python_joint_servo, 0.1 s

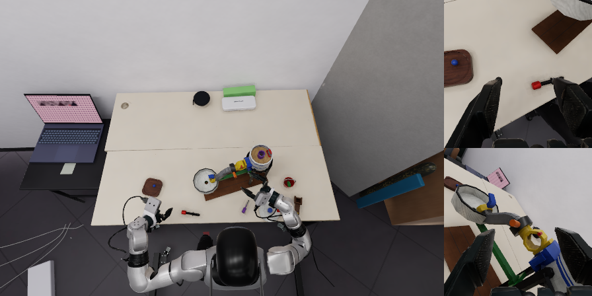R joints -23 -42 -3 -38 15 18 42, 292 -58 238, 56 83 -2, 62 -40 68, 69. L joints 26 71 59 -23 -52 68 -53, 216 291 154, 62 -38 -69, -43 -90 10, 56. Camera 20 39 1116, 44 0 -90, -2 -100 -1
right.servo_j([-0.407, -0.739, -0.049, -0.670, 0.265, 0.318, 0.732])
right.gripper.move(0.069)
left.servo_j([0.448, 1.237, 1.031, -0.403, -0.905, 1.181, -0.934])
left.gripper.move(0.056)

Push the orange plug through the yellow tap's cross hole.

right.gripper.move(0.070)
left.servo_j([0.529, 1.167, 1.095, -0.415, -0.838, 1.219, -0.900])
left.gripper.move(0.057)
